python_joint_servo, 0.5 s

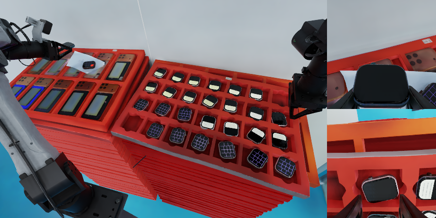R joints 18 120 85 -56 0 113, 366 -191 26, -1 0 -100, -100 9 1, 39. L joints 49 132 104 -25 53 45, 463 631 125, 84 -25 -48, -27 -96 2, 49. Camera -19 30 465, 57 27 -77, 27 -95 -14
right.servo_j([0.309, 2.094, 1.490, -0.981, -0.005, 1.975])
right.gripper.move(0.039)
left.servo_j([0.847, 2.297, 1.817, -0.437, 0.917, 0.778])
left.gripper.move(0.049)

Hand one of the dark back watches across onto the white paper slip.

right.servo_j([0.311, 2.119, 1.458, -0.914, -0.008, 1.976])
left.servo_j([0.819, 2.353, 1.812, -0.350, 0.904, 0.748])
left.gripper.move(0.038)
